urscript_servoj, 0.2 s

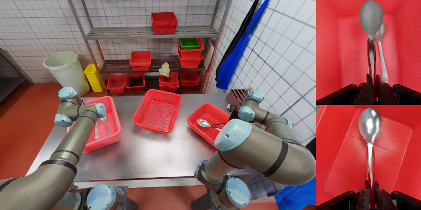R joints 49 -92 119 -115 -83 -281, 431 -479 162, 7 12 -99, 87 -49 0, 9. L joints 96 -96 114 -116 -88 -191, 444 516 231, 13 4 -99, 30 -95 0, 9. Camera -94 53 986, 66 -1 -75, -3 -100 -1
servoj([0.8621, -1.6132, 2.0728, -2.0064, -1.4421, -4.9052]) # right
rq_move(229) # right
servoj([1.6689, -1.6826, 1.9918, -2.0181, -1.5408, -3.3370]) # left
rq_move(229) # left

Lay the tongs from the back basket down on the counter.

rq_move(255) # right
servoj([1.5486, -1.7206, 1.8914, -1.8778, -1.5344, -3.3853]) # left
rq_move(255) # left
